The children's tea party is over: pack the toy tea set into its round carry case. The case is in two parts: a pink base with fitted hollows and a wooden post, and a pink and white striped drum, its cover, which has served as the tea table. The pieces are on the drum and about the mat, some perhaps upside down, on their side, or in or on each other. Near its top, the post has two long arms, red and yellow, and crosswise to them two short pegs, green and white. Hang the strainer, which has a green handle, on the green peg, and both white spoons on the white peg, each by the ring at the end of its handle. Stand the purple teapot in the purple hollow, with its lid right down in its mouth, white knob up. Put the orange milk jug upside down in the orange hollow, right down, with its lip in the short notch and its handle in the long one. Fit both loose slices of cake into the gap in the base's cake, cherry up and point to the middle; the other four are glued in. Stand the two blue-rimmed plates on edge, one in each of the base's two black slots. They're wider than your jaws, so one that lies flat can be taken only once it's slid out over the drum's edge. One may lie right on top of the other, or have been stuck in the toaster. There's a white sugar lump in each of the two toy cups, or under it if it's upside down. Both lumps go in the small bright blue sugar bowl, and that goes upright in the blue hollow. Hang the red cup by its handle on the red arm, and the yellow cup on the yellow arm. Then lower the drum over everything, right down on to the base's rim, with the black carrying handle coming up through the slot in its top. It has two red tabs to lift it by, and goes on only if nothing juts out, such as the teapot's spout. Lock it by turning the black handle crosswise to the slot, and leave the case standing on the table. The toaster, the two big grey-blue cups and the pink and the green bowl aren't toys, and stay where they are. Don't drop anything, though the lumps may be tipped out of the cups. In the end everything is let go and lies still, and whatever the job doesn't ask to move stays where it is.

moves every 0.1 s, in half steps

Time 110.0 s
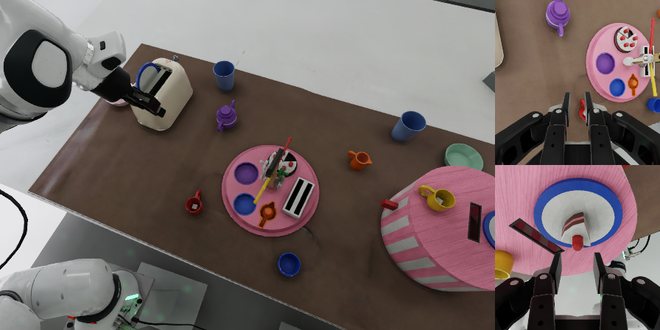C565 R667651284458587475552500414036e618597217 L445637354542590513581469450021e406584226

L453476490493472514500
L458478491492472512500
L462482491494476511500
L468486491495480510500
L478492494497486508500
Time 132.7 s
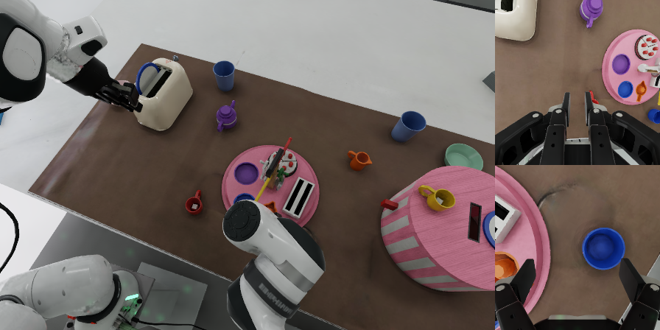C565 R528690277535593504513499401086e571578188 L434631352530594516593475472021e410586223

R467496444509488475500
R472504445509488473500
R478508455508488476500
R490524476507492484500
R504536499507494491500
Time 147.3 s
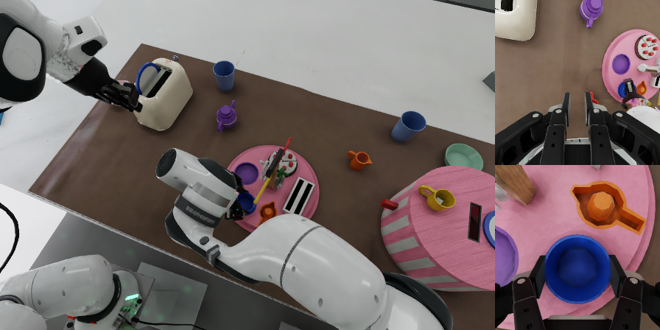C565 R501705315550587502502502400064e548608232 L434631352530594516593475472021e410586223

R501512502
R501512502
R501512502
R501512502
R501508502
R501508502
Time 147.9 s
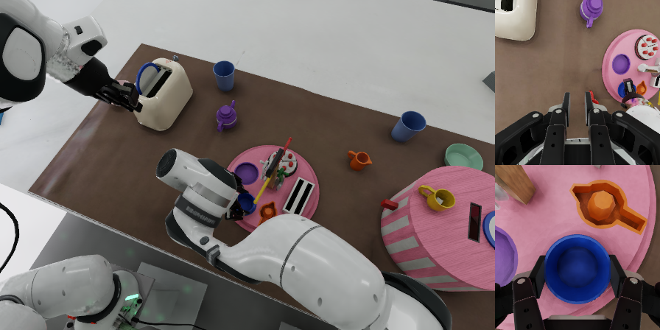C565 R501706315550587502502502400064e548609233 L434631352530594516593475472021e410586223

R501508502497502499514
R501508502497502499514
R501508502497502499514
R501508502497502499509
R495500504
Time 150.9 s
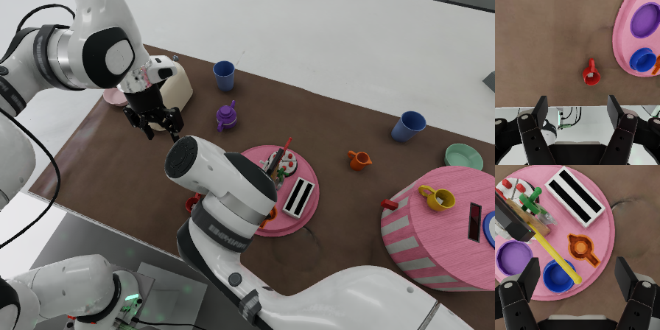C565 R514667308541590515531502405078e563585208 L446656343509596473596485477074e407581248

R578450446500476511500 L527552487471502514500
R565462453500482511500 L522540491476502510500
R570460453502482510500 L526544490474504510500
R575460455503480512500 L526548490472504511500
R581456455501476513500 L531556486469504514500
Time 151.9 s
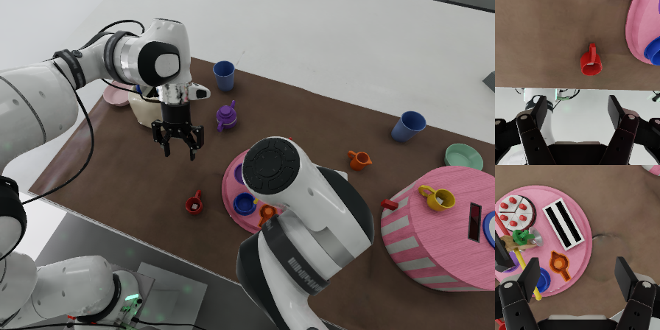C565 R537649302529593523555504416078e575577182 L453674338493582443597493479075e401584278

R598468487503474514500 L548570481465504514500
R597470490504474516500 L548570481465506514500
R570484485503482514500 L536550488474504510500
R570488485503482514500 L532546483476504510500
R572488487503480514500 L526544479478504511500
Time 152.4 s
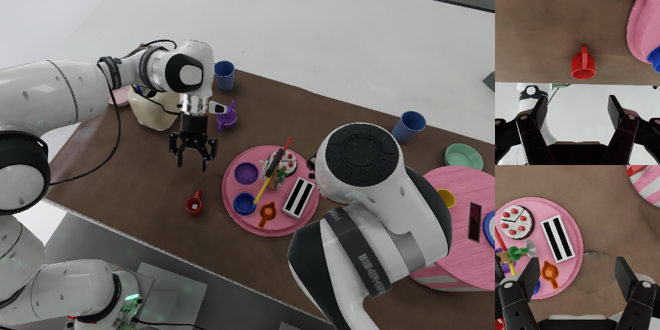C565 R552643303522594526565506425078e579577174 L459686334487569429598496478075e400593297

R584486489504476516500 L524548473479504513500
R568490486503482514500 L520538479485504510500
R570490481505482513500 L514538469490504506500
R570488477506480515500 L504538462493504505500
R580488475504476516500 L497542449497502503500
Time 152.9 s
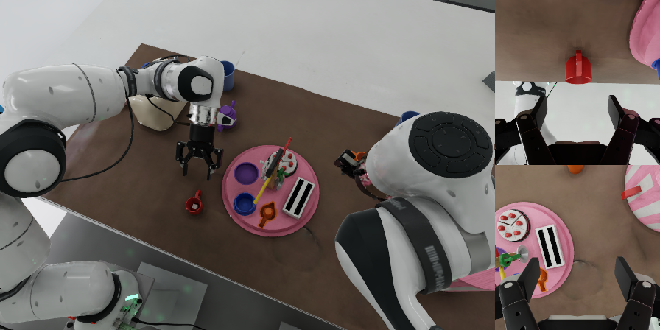C565 R566639305515595528574508433078e583577170 L461693330483561423597498477075e401599305

R563492475506482515500 L496536457
R566492472506480515500 L496534458
R567492469506478515500 L497528460
R577492467505476517500 L495526459
R561494469506482515500 L497518465
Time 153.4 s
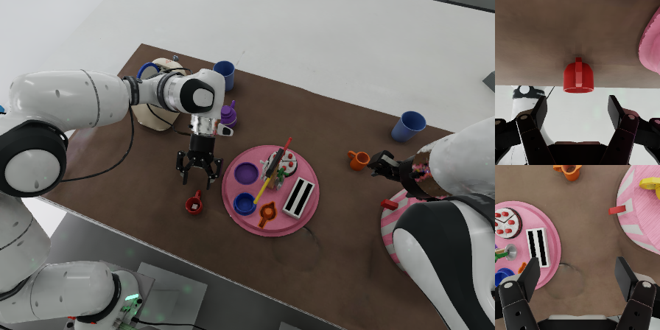C565 R581635303507596529582511444078e587578165 L460699325482560422597499477075e401599305

R563494469506480515500 L497508471
R563494469506478515500 L498502477
R573492467505474517500 L499498481
R557494469504482516500 L500496483
R554492468504482516500 L500498483
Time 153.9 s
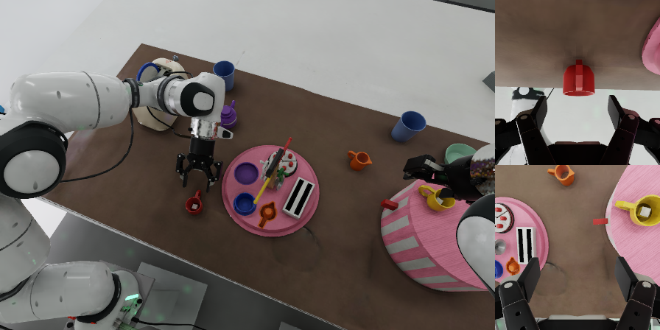C565 R595633301499596529588515454078e590579163 L459700323482560422597499477075e401598304

R548488470504482516500 L500496483
R547486473504480516500 L501494487
R544484476504482516500 L503494492
R534486478506486515500 L503496497
R515488483505490513500
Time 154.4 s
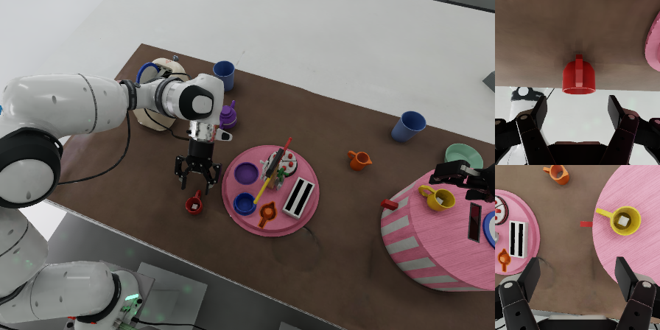C565 R606632299493595529591518463078e593579162 L459699321482562424597500477075e402595300

R509492484504490511500 L504502500
R505492485504492511500 L504504500
R505492485504492511500 L504504500
R507492486503492514500 L503502501
R507492486503492514500 L503502501
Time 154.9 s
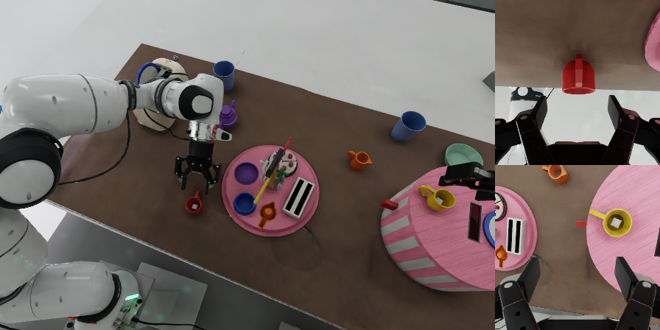C565 R610631298491595529592518467078e593579162 L459699321482562424597499477075e402595300

R506492489505492513500 L503502501
R505494491504492511500 L503502501
R498496494504494511500 L503502501
R491498495504496511500 L503502503
R490498495504498511500 L503502503
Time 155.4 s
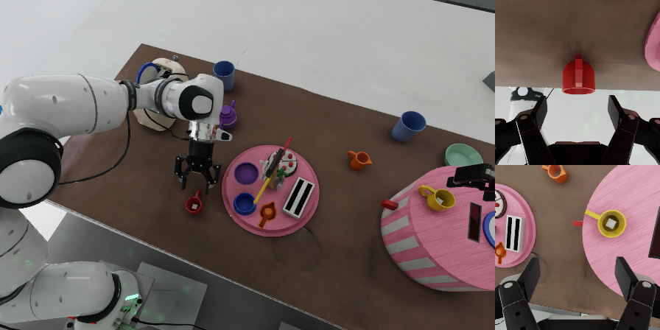C565 R612630297490595529593520469078e594579162 L459699321482562423597499477075e402595300

R488500496504498509500 L503502503
R490500495504498509500 L503500503
R490500495504498509500 L503500503
R491500495504498509500 L504498505
R493500494502498506500 L501498504
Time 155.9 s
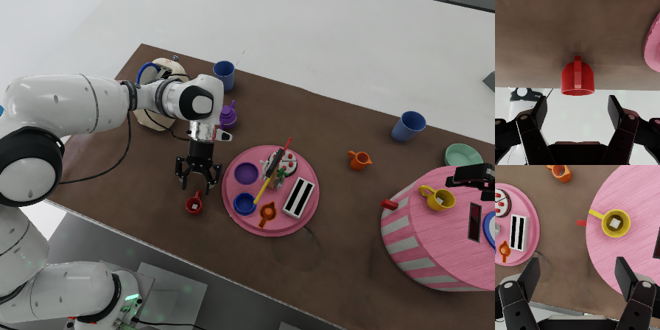C565 R611630297486595529593523470078e594580162 L459700321483561423597499477075e402596301

R495500493
R495498493
R495500493
R496502495
R498504494
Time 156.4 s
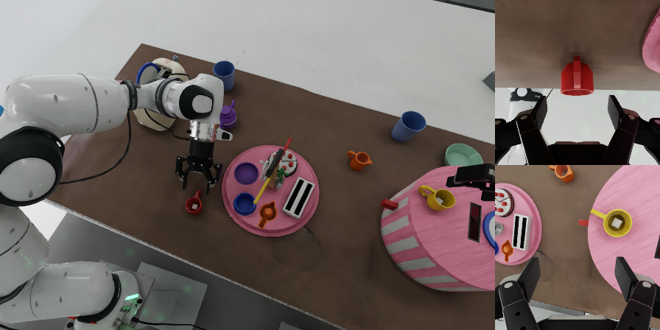C565 R611629297485594530593524470078e595580161 L460700322483562423597498477075e402596301

R499506496
R499504498
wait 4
L497504493
L496508484
L493518472
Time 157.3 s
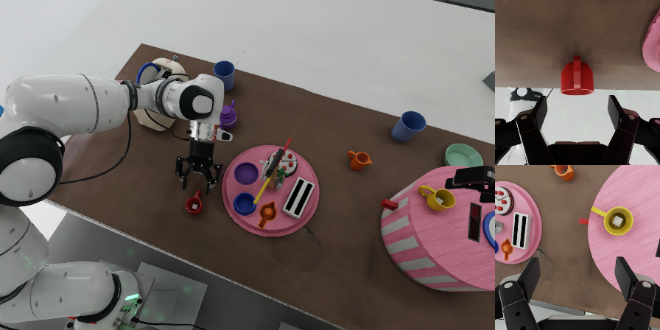C565 R611630296485594530593524471078e595580160 L459700321483561423597499477075e402596301

L490524463
L491526465
L491524467
L493520471
L493518472
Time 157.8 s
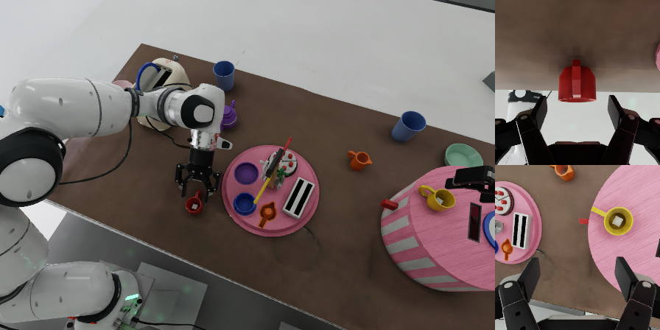C565 R611630296485594530593524471078e595580160 L458704316481560422597499476075e402596301

L492514475
L493512477
L492512480
L492512480506498498500
L493510481506498498500
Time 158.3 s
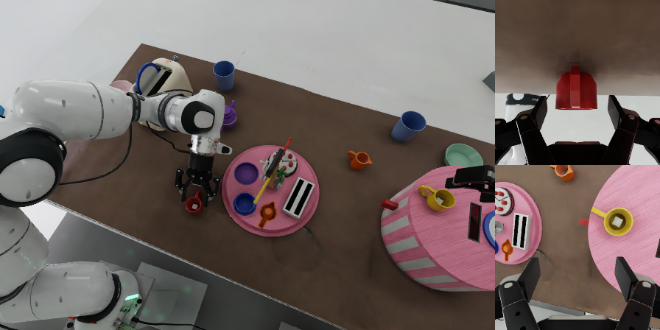C565 R611630296485594530593524471078e595580160 L458706313481559422597500476075e402596301

L494506485506498498500
L494504490506498498500
L494502491506498498500
L495500493506498498500
L495500493506498498500
L495500493506498498500
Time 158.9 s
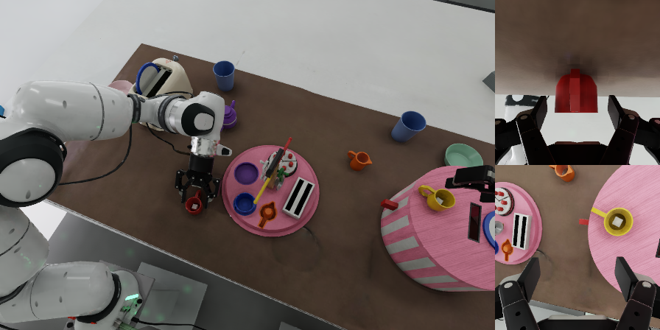C565 R611630296485594530593524471078e595580160 L458707313481559422597500476075e402595300

L495500493506498498500
L493496494
L494496496
L494496500
L496498501
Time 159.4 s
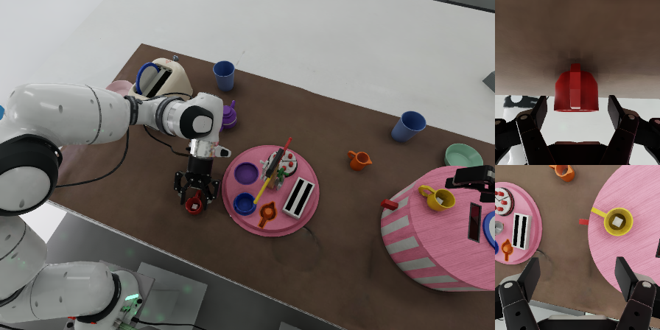C565 R611630296485594530593524471078e595580160 L457707311481562424597500476075e402593297

L497502503
L501504502
L501504502
L503502501
L504502500
L504502500
L504502500
L504502500
L504502500
L504502500
L504502500
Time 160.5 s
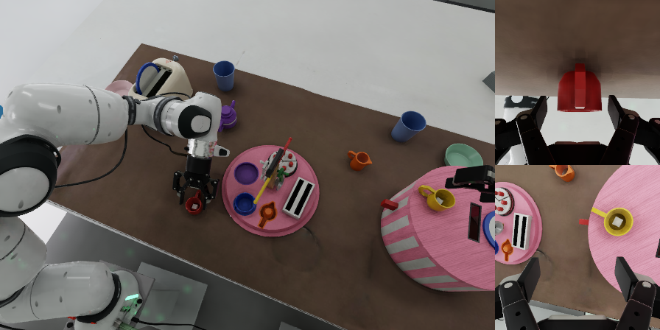C565 R611630296485594530593524471078e595580160 L457707312482562423597500477075e402593297

L505502502
L505500502
L503500503
L503498503500500500460
L503498503500500500460
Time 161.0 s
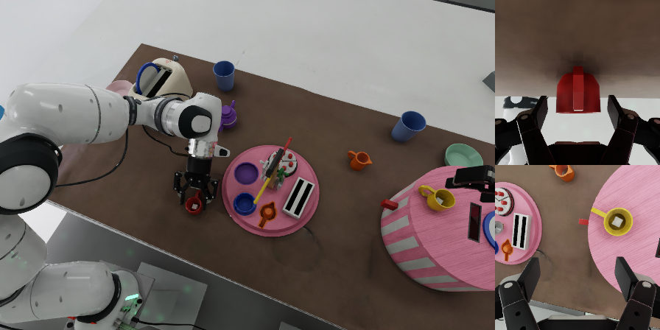C565 R611630296485594530593524471078e595580160 L457707312482561423597499477065e402593298

L501498502500500500460
L500498500500500500460
L499498498500500500460
L499498498500500500460
L499498498500500500460
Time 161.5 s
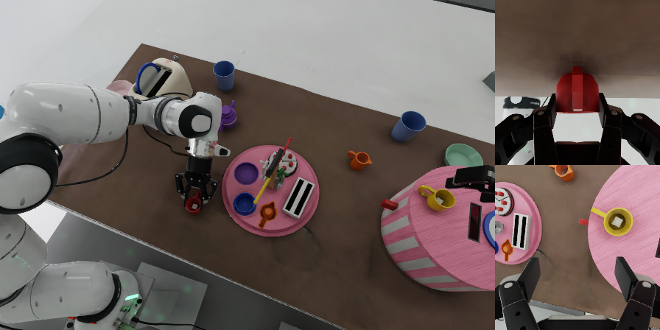C565 R611630296485594530593524470078e595580160 L457707312482561423597499477051e402593297

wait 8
L498482501
L498464501
L508452503507504491490
L514446507514508482490
L521450509523514472490
L524456512529518465490
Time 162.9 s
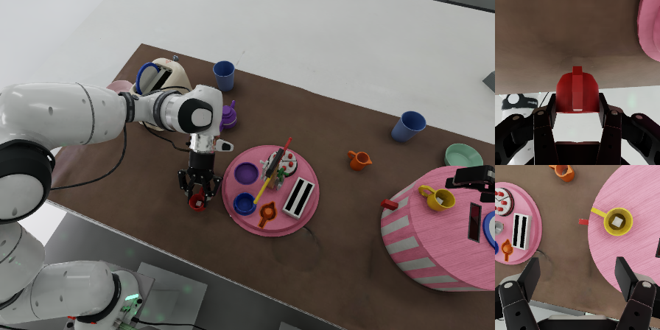C565 R611630296485594530592524470078e595580160 L463700313487565425596489473051e402591293

L524466512532518462490
L521476509533518459490
L518480508533518459490
L516484509534516461490
L516484509534516461490
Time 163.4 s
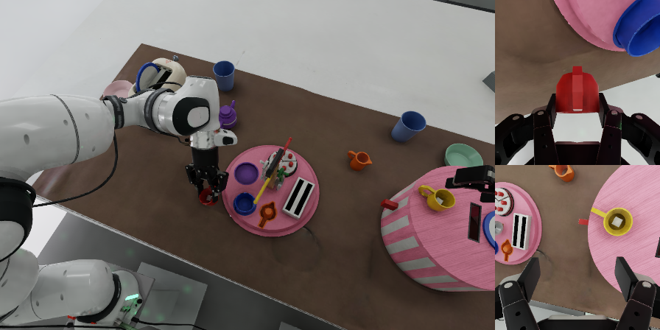C565 R611630296485594530593524470078e595580160 L472694315500578437586467460051e404584277

L516484509534516461490
L515484511537518462490
L513484512537518462490
L514484514537516462490
L514484514536516460490
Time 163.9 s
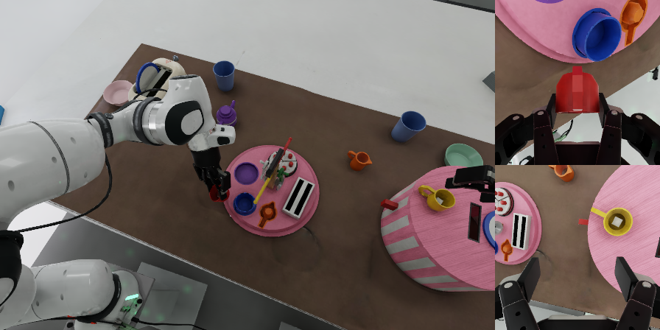C565 R611630296485594530593524470078e595580160 L480690317518584449569452445051e407581262

L515482516536516460490
L517480515536516460490
L520480512537516462490
L523478510537516462490
L523478510536516460490
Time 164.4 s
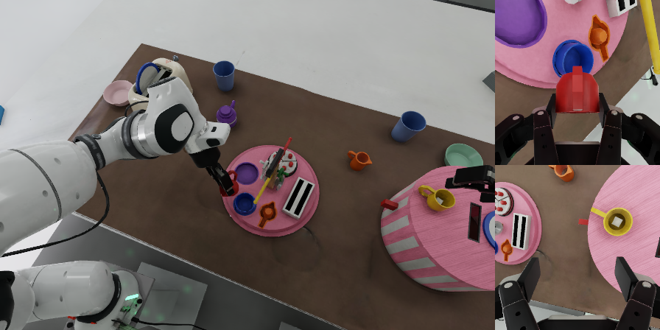C565 R611630296485594530593524470078e595580160 L487686319538584461548446431051e407580251

L525478509534516461490
L527486504531514464490
L532494498529512469490
L534508489522508480490
L532518483517504489490
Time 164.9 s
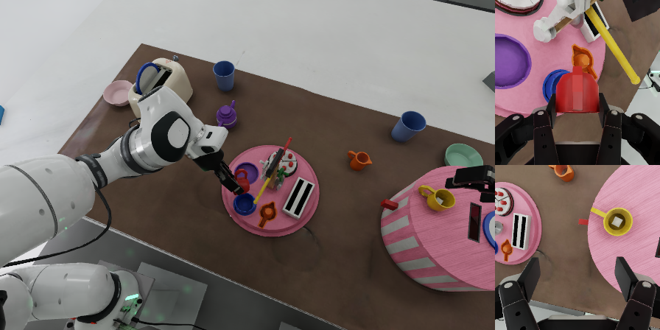C565 R611630296485594530593524470078e595580160 L495684320553579468531448421051e407580247

L528522483513502495490
L524522484510502498490
L519520488508502499490
L516520492506502500490
L515520494
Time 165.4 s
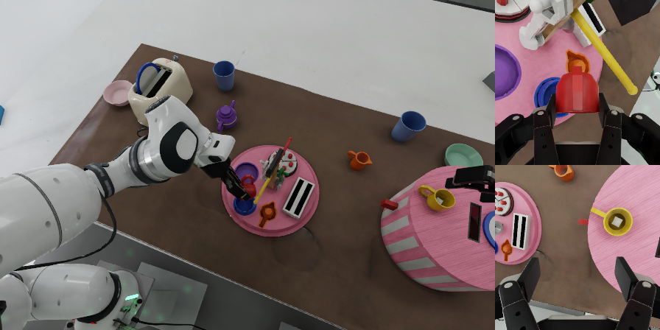C565 R611630296485594530593524470078e595580160 L500686317553579470529450418051e407581246

L517520493
L517522495
L517522495
L516520496
L510516498
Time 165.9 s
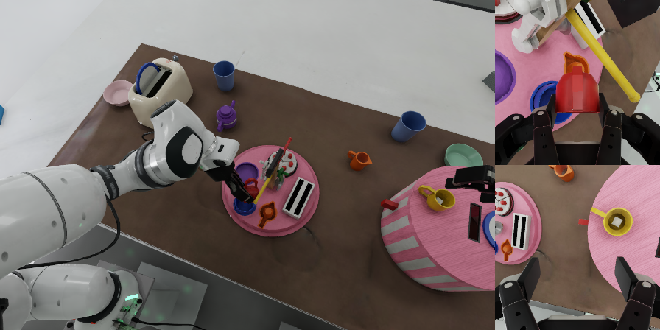C565 R611630296485594530593524470078e595580160 L502688315553580470529450418051e407581247

L506512500
L505508502
L505508502
L505508502
L504508500
